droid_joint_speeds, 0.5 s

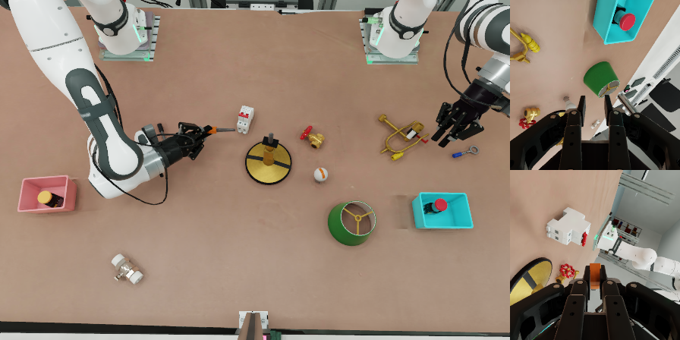R joints 12 44 3 -97 61 89 100, 442 -148 142, -62 74 -25, -46 -8 88, 13. L joints 7 -11 0 -153 -83 149 -16, 499 515 215, 55 -44 -71, 83 21 51, 28. Camera 889 6 1027, -34 -1 -94, -1 100 0

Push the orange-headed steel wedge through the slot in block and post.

[0.01, 0.30, 0.13, 0.18, 0.31, 0.03, 0.57, 1.00, 0.00, 0.00, 0.00, 0.00, 0.00, 0.00, 0.00, 0.67]
